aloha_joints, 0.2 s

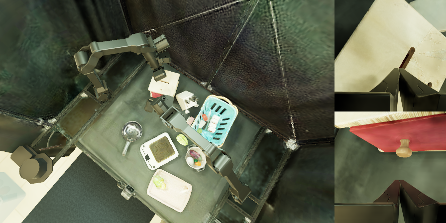R joints 4 138 122 -36 11 58, 132 137 89, 29 56 -77, 40 -81 -43, 0. L joints 39 96 82 -60 21 1, 269 215 152, 2 -44 -90, -61 -72 34, 0. Camera -68 -57 971, 22 15 -96, 58 -82 0
[0.684, 1.671, 1.425, -1.046, 0.362, 0.017, 0.00, 0.061, 2.413, 2.130, -0.627, 0.198, 1.008, 0.00]

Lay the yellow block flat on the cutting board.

[0.685, 1.667, 1.440, -1.064, 0.362, 0.016, 0.00, 0.080, 2.410, 2.199, -0.790, 0.214, 0.682, 0.17]
